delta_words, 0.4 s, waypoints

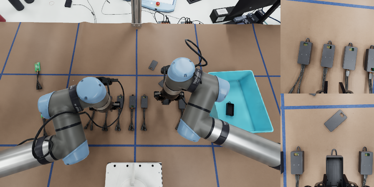R 137 711 222, 1 100 -3, 100 -1 -2, 35. L -150 711 176, -2 100 5, 100 2 9, 27. Camera 796, 1 94 34, 100 -1 0

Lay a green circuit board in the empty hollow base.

R left 38 down 62 near 2 tipleft 1 close 35 L left 170 near 20 tipaway 4 ccw 6 open 1
